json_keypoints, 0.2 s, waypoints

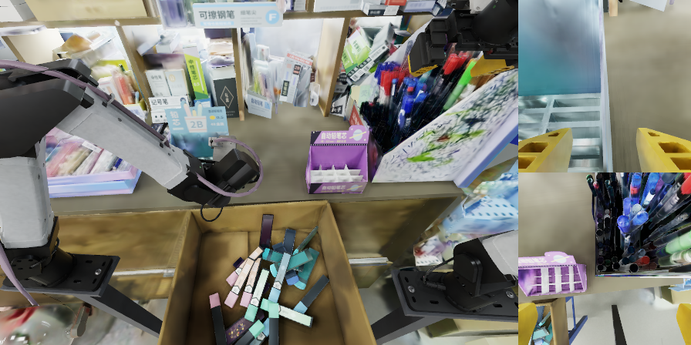R 277 -349 328, 51 0 -86, -1 -100 0, 94. L 301 84 54, 92 7 -39, 6 -100 -4, 42. Camera -157 -43 499, 69 6 -72, 6 -100 -2
{"right": {"points": [215.4, -348.6, 431.0, 277.2, -291.7, 328.1, 276.1, -405.7, 327.5]}, "left": {"points": [191.0, 75.8, 100.7, 302.8, 53.1, 52.4, 299.2, 114.7, 54.7]}}

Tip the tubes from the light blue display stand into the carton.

{"right": {"points": [215.4, -348.6, 431.1, 277.2, -291.8, 328.2, 276.1, -405.8, 327.7]}, "left": {"points": [185.8, 71.9, 107.4, 299.6, 28.3, 60.6, 293.1, 131.0, 62.2]}}
